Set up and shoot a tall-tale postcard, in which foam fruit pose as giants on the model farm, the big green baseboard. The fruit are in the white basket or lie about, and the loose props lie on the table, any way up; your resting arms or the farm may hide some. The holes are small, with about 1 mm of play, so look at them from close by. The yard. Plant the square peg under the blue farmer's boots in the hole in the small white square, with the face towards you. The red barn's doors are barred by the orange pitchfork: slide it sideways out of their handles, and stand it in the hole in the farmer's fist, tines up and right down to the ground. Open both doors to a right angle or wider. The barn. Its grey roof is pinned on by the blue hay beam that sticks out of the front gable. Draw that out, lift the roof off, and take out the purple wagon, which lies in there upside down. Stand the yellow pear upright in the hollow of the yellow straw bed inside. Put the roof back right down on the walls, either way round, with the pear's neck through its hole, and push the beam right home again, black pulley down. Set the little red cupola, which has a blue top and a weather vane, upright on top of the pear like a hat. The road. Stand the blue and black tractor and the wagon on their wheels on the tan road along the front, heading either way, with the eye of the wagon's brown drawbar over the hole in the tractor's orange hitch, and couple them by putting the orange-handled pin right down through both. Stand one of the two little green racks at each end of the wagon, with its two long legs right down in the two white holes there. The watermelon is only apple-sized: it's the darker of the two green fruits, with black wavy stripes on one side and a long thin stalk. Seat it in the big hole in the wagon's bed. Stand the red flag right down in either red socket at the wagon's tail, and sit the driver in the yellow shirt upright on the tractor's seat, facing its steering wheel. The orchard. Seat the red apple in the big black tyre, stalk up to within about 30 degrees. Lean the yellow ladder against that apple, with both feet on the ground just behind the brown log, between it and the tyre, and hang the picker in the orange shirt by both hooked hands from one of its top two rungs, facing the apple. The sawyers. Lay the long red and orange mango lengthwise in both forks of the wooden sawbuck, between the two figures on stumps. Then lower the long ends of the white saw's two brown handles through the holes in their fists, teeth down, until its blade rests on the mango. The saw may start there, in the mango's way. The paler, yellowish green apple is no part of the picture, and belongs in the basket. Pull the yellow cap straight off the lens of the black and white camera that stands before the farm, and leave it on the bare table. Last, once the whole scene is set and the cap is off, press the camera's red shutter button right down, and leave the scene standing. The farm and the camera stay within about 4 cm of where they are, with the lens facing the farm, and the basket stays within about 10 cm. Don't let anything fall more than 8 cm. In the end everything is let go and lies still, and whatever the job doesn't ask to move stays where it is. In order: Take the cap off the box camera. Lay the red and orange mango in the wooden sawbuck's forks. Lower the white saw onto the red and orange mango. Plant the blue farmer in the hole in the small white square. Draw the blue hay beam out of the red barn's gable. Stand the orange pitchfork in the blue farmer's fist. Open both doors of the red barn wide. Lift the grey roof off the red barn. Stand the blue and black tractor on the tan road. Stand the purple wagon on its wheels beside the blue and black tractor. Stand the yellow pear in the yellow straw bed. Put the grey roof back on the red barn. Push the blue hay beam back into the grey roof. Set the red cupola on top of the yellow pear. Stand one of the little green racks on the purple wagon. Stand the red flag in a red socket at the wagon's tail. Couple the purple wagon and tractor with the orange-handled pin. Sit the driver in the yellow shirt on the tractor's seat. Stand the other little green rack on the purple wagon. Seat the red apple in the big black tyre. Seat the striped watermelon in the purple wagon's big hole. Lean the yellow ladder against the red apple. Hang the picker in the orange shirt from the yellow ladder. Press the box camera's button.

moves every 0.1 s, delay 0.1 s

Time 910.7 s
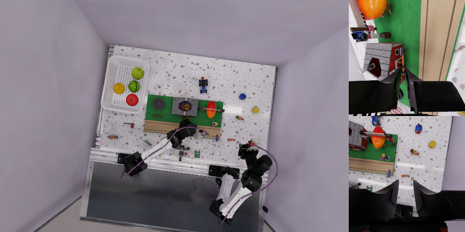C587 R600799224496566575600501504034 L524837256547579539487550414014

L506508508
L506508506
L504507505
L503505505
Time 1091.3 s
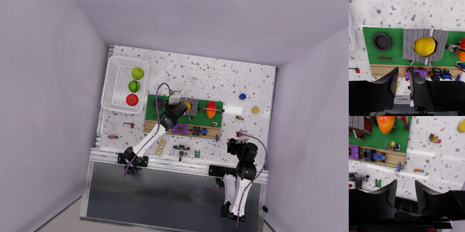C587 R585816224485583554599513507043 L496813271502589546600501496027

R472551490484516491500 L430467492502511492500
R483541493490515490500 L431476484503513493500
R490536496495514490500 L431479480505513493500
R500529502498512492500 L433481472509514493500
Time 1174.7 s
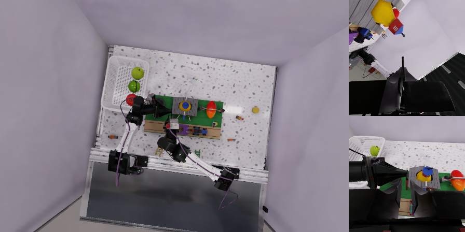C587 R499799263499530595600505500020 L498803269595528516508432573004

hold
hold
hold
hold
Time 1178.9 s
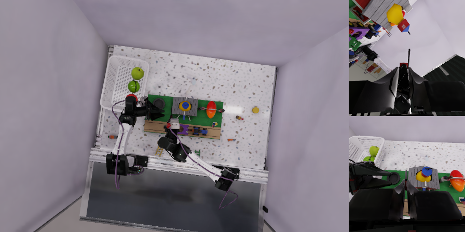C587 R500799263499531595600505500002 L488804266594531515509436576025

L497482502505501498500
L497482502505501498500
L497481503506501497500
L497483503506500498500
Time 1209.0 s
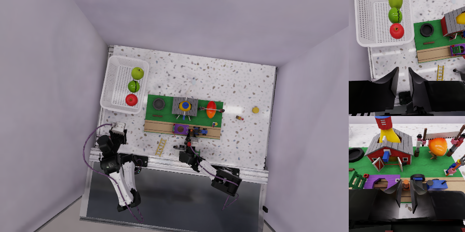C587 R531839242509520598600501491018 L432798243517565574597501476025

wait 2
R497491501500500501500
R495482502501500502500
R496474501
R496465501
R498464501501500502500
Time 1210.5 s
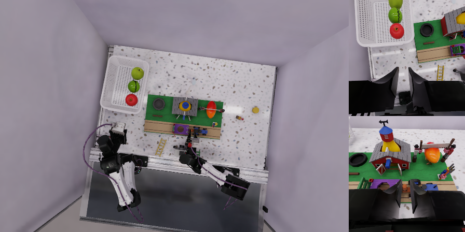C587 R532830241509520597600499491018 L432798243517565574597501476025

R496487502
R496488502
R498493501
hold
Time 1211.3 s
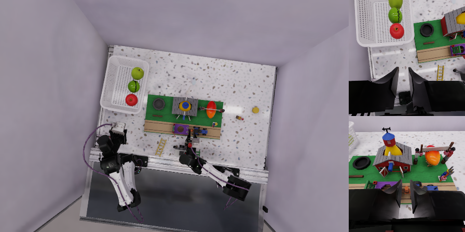C587 R531827242509519598600502491018 L432798243517565574597501476025

R499491509497501500521
R498480518495502500521
R504460530491504502527
R512447537488505503513
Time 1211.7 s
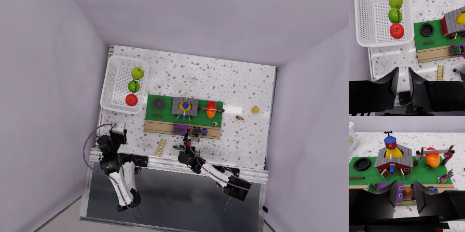C587 R529822244511521597599501489040 L432798243517565574597501476025

R532453541481508506509
R545466540475509507500
R558501538467511509500
R562527535462513511500
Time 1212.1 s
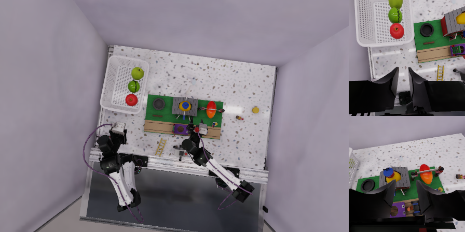C587 R539800261521531593596510475050 L432798243517565574597501476025

R562549526458515517500
R562557517457518523500
R560551502461521529500
R557539494466524533500
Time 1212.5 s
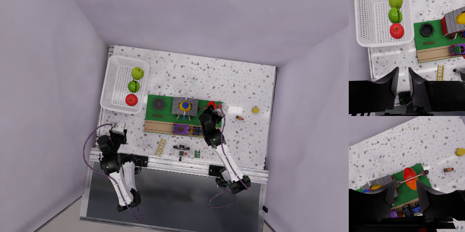C587 R563807274533562571586511451050 L432798243517565574597501476025

R551530486470527535500
R547525482473529536500
R542520477475531537500
R539516474477532538500
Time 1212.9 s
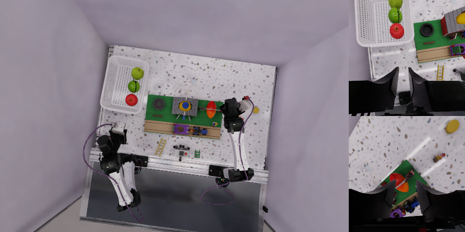C587 R584813274528586543563517424050 L432798243517565574597501476025

R535514472479534538500
R531514472481535539500
R529526473483536539500
R527537476484537539500
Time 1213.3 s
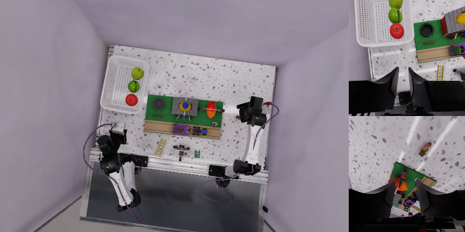C587 R601815269510597521526517405050 L432798243517565574597501476025

R523550479487536537500
R519560480489534535500
R509559483491528530500
R505551491496523524500
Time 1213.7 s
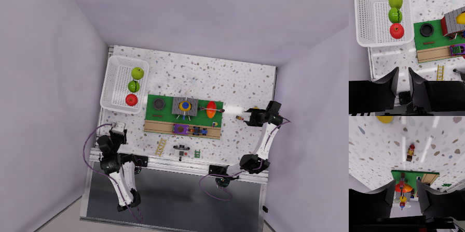C587 R612828261486599508487506401050 L432798243517565574597501476025

R500538500500515516500
R496530503501509511500
R494523504501505508500
R493520503500504507500
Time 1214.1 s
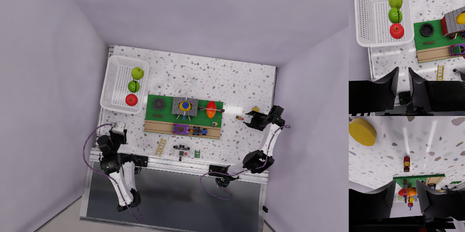C587 R615838260476597509473503404050 L432798243517565574597501476025

R493517500499503507500
R492513498499503507500
R492511497498503507500
R491510496498503507500
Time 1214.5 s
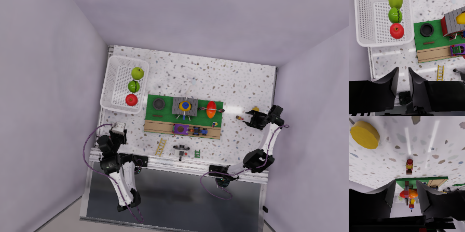C587 R615840261477597511472504404050 L432798243517565574597501476025

R491509496498503507500
R491509496498502507500
R492508496498502507500
R495506498498501505500
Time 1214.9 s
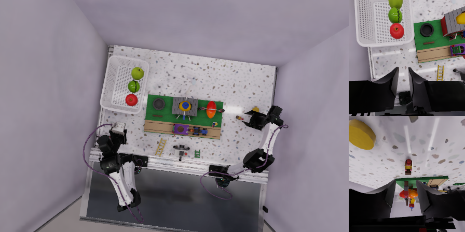C587 R614842260474596511471503404050 L432798243517565574597501476025

R497503498499501503500
R498500499
R500499498
R500498499
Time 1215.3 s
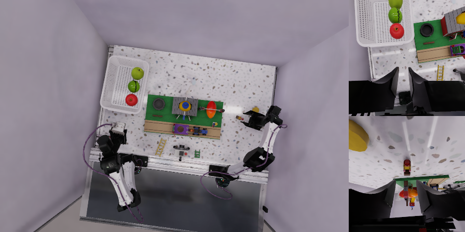C587 R613843260470595510471501404050 L432798243517565574597501476025

R501498499
R501498499
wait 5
R501507498
R501516497501501500500
R501516497
R503519500
R505517506503501498500
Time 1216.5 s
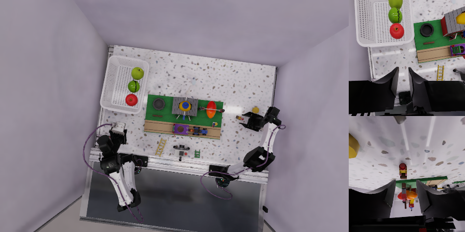C587 R612846258469595508470498405050 L432798243517565574597501476025

R504517507503500498500
R503518505
R503519504
R502519504
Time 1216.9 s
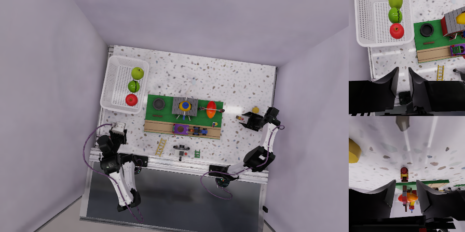C587 R612849259470595510470500405050 L432798243517565574597501476025

R502516503
R502515503
R501515503
R501515502
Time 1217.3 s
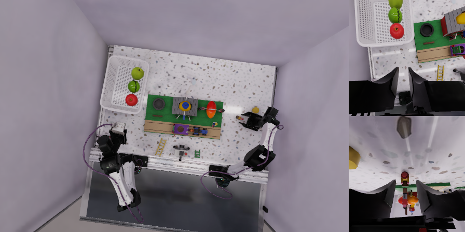C587 R613852259470595510470501405050 L432798243517565574597501476025

R501516502
R501513502
R501511503
R501509502
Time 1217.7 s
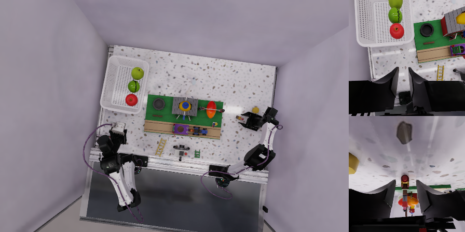C587 R613854259470595510470501405050 L432798243517565574597501476025

R501508502
R500508502
R500508501
R500508501
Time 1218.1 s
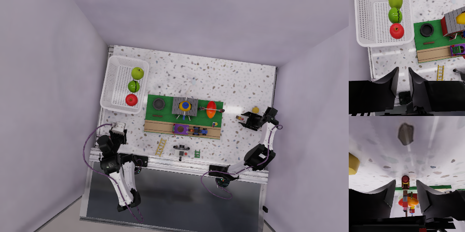C587 R613854259470595510470501405050 L432798243517565574597501476025

R500505501
R500502501
hold
hold
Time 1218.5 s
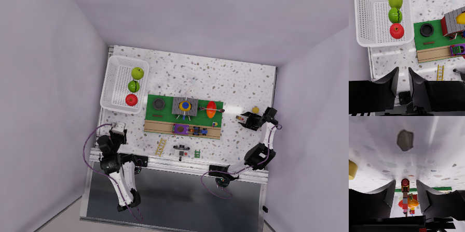C587 R613856259470595510470500405050 L432798243517565574597501476025

R501500501501500500460
R501500501501500500460
R501500501501500500471
R500500500500500500491
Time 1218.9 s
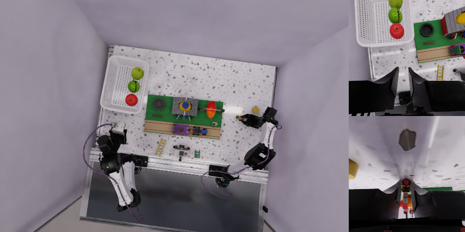C587 R613856259470595511470501405020 L432798243517565574597501476025

R500500499500500500491
R500500499500500500491
R500491498499500500490
R500481497
R500473497
R500465497
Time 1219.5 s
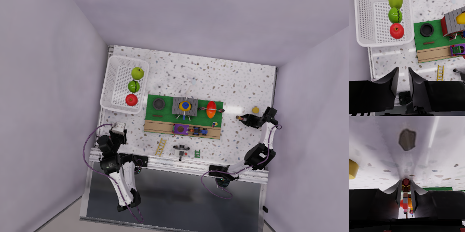C587 R612856259469595510470500405019 L432798243517565574597501476025

R502462500
R502460501
R502464501502500498490
R502467500
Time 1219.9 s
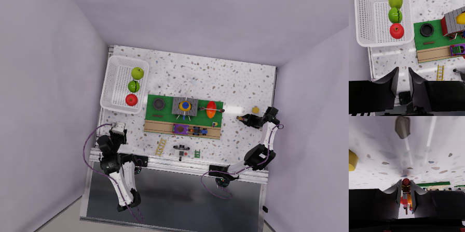C587 R612851259468594508470498405019 L432798243517565574597501476025

R502472501
R502476501502500498490
R502477501502500497490
R503478502503500497490
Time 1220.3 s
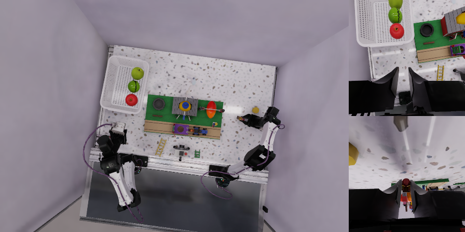C587 R612849258468594508470497405019 L432798243517565574597501476025

R503478502503500497490
R502477502503500497490
R502479502503500497490
R502486502
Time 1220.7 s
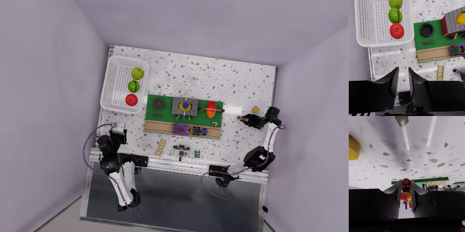C587 R612846259469595509470500405019 L432798243517565574597501476025

R500496500
R499504499
R499506499
R499506499
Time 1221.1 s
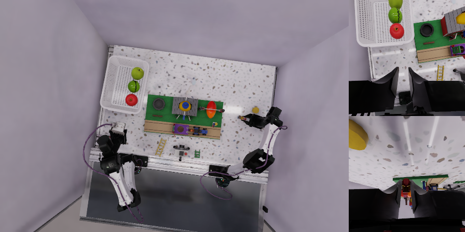C587 R613842259471595511470502405019 L432798243517565574597501476025

R500506499
R500505499
R500505499
R499505499
R499505500
R499505500
R500505499
R500503499
hold
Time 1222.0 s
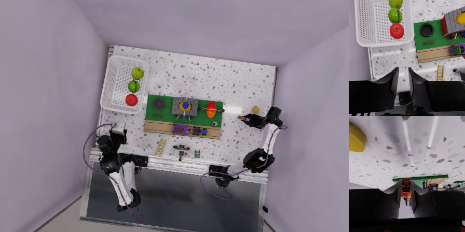C587 R613843259470595510470501405019 L432798243517565574597501476025

hold
hold
hold
hold
hold
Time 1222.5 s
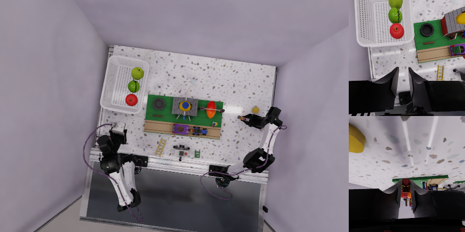C587 R613843259470595510470501405019 L432798243517565574597501476025

hold
R492493502504493500490
R484486504508486501490
R471476507515475501490
R459467509522464501490
R449458510528457501490
R447452509533453501490
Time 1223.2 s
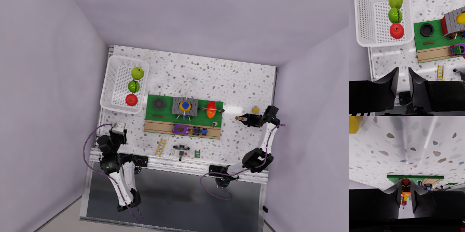C587 R606841259467594511489508401019 L432798243517565574597501476025

R449452506535453502490
R451455503535452502490
R451458500536452502490
R451459498536452501490
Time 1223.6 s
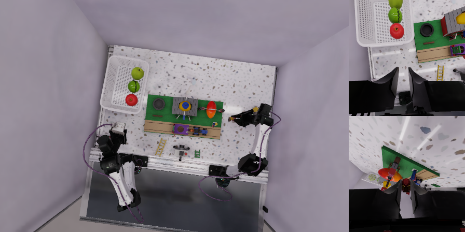C587 R592831260459589520530534411019 L432798243517565574597501476025

R451458496538453501490
R452458495539453501490
R454458494540454502490
R455459493541454502490
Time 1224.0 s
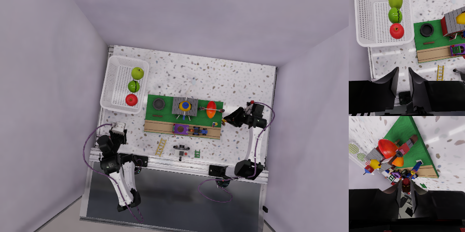C587 R579823258449582525561555444019 L432798243517565574597501476025

R456461491542454502490
R456461490543455502490
R456461489544455503490
R457460488545456504490
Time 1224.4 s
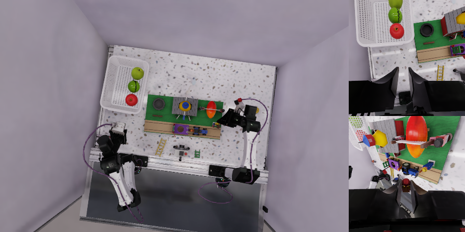C587 R567815254438574526575566492019 L432798243517565574597501476025

R457467488546457505490
R458473487547458506490
R458484488548459507490
R458492490549459507490
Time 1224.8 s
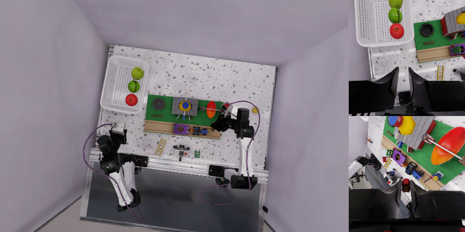C587 R556810250427564523567562542019 L432798243517565574597501476025

R458502491550460508490
R458509492552460509490
R461511491551463511490
R463508491550465512490
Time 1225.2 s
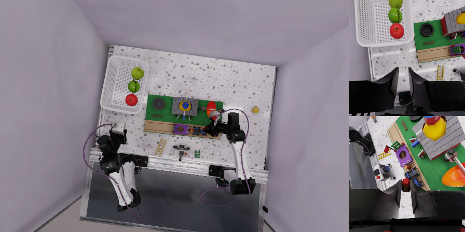C587 R546818243417554515542543580019 L432798243517565574597501476025

R469501494545471513490
R472496496541475513490
R480495500532482511490
R484497503525487509490
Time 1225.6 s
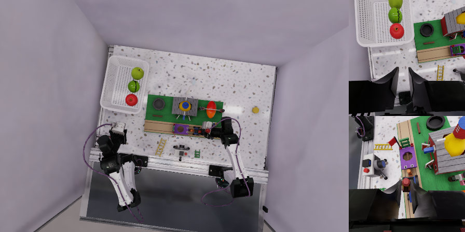C587 R539826239411545508518518597019 L432798243517565574597501476025

R488496505518491508490
R490495505514493507490
R490492504511494507490
R491490502509494507490
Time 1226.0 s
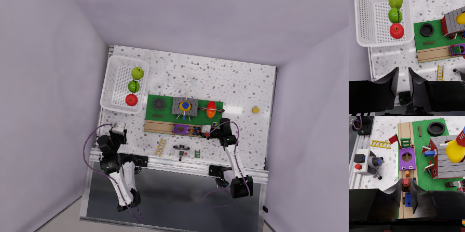C587 R538829240410542509513507599019 L432798243517565574597501476025

R491489501507495506490
R491489500506495506490
R492489500505495506490
R492489499505495506490
